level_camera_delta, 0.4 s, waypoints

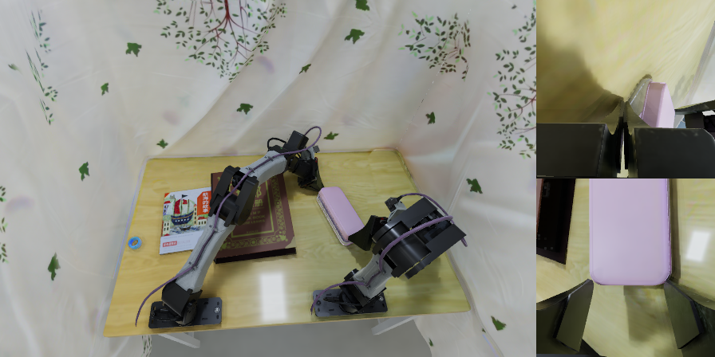R 262 862 364, -59 52 62, 77 58 26, 80. L 168 897 561, 76 64 -4, 63 -76 -16, 0. Camera 908, -2 83 56, 100 3 0

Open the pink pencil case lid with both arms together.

R493489496492502529501 L502499491497502500500
